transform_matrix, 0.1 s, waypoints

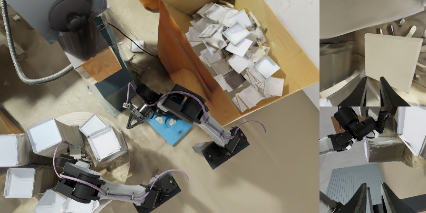R 311 133 251, -25 95 -17, 0 -17 -99, 18. L 323 491 116, 26 46 -85, -31 -79 -53, 16. Camera 146 71 1319, 16 -10 -98, -54 -84 0
right matrix: 0.969 0.003 -0.247 0.311 0.243 -0.172 0.955 0.133 -0.040 -0.985 -0.168 0.251; gripper: 0.018
left matrix: 0.912 -0.313 0.264 0.323 -0.405 -0.790 0.461 0.491 0.064 -0.528 -0.847 0.116; gripper: 0.016

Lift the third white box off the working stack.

right matrix: 0.967 0.009 -0.254 0.311 0.252 -0.177 0.952 0.134 -0.037 -0.984 -0.173 0.251
left matrix: 0.934 -0.289 0.210 0.309 -0.311 -0.947 0.078 0.463 0.176 -0.138 -0.975 0.148
